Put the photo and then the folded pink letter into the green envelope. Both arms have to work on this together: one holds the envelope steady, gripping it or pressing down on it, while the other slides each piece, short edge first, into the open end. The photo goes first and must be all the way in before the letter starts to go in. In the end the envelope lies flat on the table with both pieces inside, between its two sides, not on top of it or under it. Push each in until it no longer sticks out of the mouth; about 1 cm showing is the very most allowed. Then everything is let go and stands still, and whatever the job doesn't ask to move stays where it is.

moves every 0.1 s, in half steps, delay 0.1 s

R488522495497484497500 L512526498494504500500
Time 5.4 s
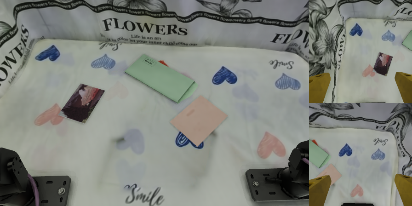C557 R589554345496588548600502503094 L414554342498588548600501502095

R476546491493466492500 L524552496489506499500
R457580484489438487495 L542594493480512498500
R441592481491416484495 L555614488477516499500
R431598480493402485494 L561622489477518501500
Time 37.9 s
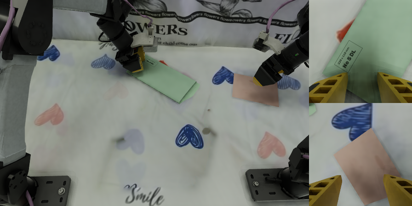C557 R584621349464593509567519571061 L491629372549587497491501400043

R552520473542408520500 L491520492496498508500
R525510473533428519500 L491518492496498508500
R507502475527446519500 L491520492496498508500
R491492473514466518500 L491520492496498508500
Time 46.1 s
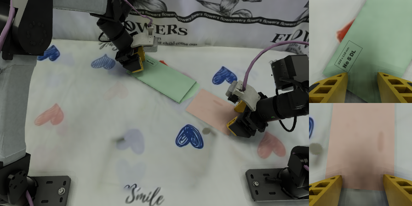C557 R558631321455585528553501585060 L491629372549587497491501400043

R502504520 L489518493496498508500
R498504520 L489520493496498508500
R495504516 L489520493496498508500
R496508506 L491520492496498508500
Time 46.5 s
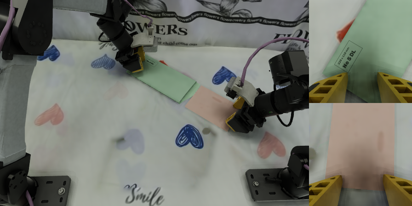C557 R557631324455585528553501585060 L491629372549587497491501400043

R494508502 L489520493496498508500
R497508499 L489520493496498508500
R501508496 L489520493496498508500
R503508495 L491520492496498508500
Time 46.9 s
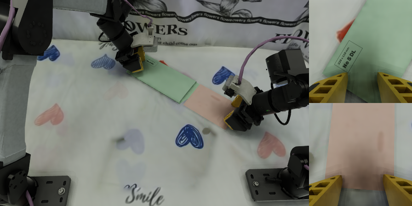C557 R556631325456585528554500584060 L491629372549587497491501400043

R503508495 L491520492496498508500
R503508495 L489518493496498508500
R503508495 L489520493496498508500
R503508495 L491520492496498508500
R502508493 L491520492496498508500
R499508496497498497500 L489520493496498508500
R497508499497496497500 L489520493496498508500
R492508501497496497500 L489520493496498508500
R489506504 L489520493496498508500
R482506508 L489520493496498508500
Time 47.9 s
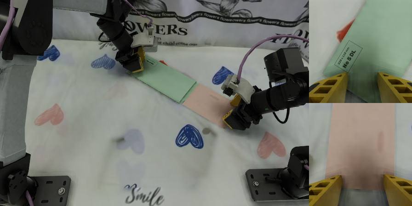C557 R555631326456585528553500585060 L491629372549587497491501400043

R476506512 L489520493496498508500
R466506519 L491520492496498508500
R463506522 L491520492496498508500
R461506527 L489520491496500508500
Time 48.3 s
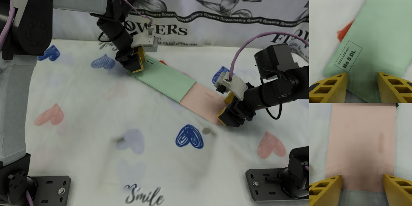C557 R551631329456586526551500586060 L491629372549587497491501400043

R459506530 L491520492496498508500
R464506526 L491520492496498508500
R468506523 L491518492496498508500
R478506516 L489520493496498508500
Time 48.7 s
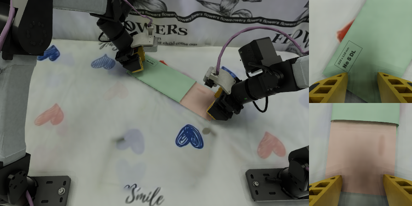C557 R544631333456586526551500586060 L491629372549587497491501400043

R483506512 L489520493496498508500
R492508507 L491520492496498508500
R497508503 L489520493496498508500
R498506501 L489520493496498508500
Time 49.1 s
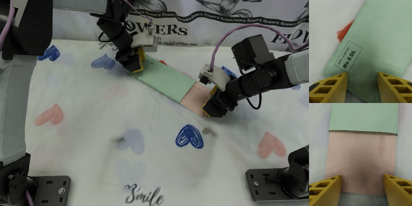C557 R542631335456586527552500585060 L491629372549587497491501400043

R499508498 L489520491496498508500
R499508498 L491520490496500508500
R499508498 L491520490496498508500
R501506496 L489520493497498509500
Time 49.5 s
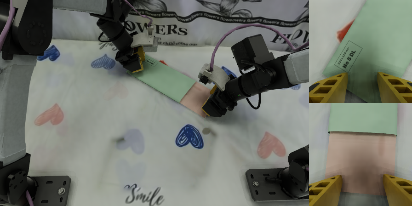C557 R542631336456586527552500585060 L491629372549587497491501400043

R501506496 L489520491496500508500
R501506496 L489520491496500508500
R501498497 L491520492497500509500
R501488502 L491520490497498509500
R502482499492508501500 L489520493497498509500
R502476499488516502500 L489520493497498509500
